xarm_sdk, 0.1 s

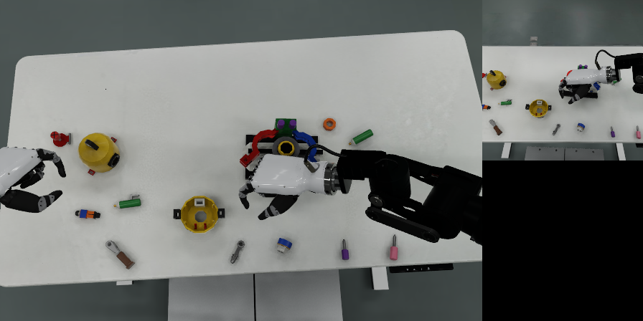R 307 3 164, -61 51 -61, 59 80 7, 24, tips -42 127 187, -45 171 205, -49 122 151, -69 128 142, -89 134 133. L 349 346 220, -1 -65 -76, 99 -12 9, 24, tips 37 99 198, 41 158 210, 44 111 155, 65 115 148, 87 119 142. Camera 158 27 959, 30 0 -95, 0 -100 0
right.set_servo_cartesian([306.6, 3.1, 164.3, 173.0, -52.4, 149.2])
right.set_gripper_position(212)
right.move_thumb(-41.6, 126.9, 187.1)
right.move_index(-45.0, 171.3, 204.9)
right.move_middle(-49.2, 121.8, 151.5)
right.move_ring(-68.9, 128.0, 141.7)
right.move_little(-88.7, 134.4, 132.8)
left.set_servo_cartesian([349.0, 345.8, 219.6, 173.3, 40.2, 78.9])
left.set_gripper_position(195)
left.move_thumb(37.4, 98.7, 197.8)
left.move_index(40.7, 158.2, 210.3)
left.move_middle(43.8, 111.4, 154.9)
left.move_ring(65.5, 115.3, 148.4)
left.move_little(87.0, 118.6, 142.2)

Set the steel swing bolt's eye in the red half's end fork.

right.set_servo_cartesian([300.2, 6.6, 148.9, 174.3, -52.0, 149.7])
right.set_gripper_position(264)
right.move_thumb(-41.5, 127.6, 186.8)
right.move_index(-45.1, 170.6, 204.9)
right.move_middle(-49.2, 121.8, 151.4)
right.move_ring(-68.9, 128.0, 141.6)
left.set_servo_cartesian([348.9, 345.9, 219.6, 173.3, 40.2, 78.8])
left.set_gripper_position(206)
left.move_thumb(37.4, 99.4, 197.7)
left.move_index(40.7, 157.5, 210.2)
